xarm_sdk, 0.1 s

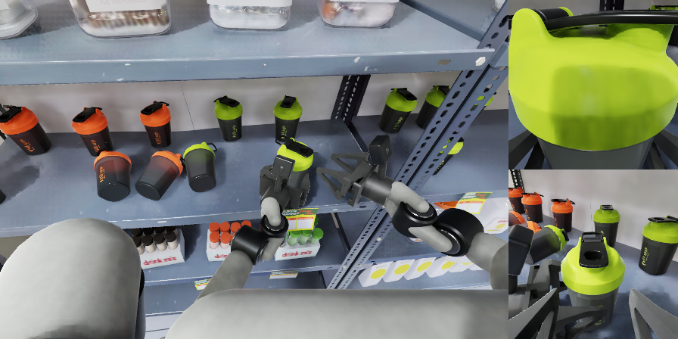R 461 -110 139, 68 73 -8, 74 -68 0, 58. L 518 -44 59, 89 -46 -4, -46 -89 0, 75. Base. Camera 63 62 532, 70 -1 -72, 0 -100 1
right.set_servo_cartesian([461.1, -110.2, 138.6, 177.5, -85.5, 49.8])
right.set_gripper_position(551)
left.set_servo_cartesian([518.2, -44.4, 59.0, 177.2, -87.6, -24.4])
left.set_gripper_position(713)
base.move(0.0, 0.0, 0.0)

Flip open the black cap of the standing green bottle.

right.set_servo_cartesian([463.2, -108.5, 140.0, 182.4, -85.7, 45.0])
right.set_gripper_position(561)
left.set_servo_cartesian([518.3, -44.4, 59.0, 178.5, -87.6, -25.7])
left.set_gripper_position(593)
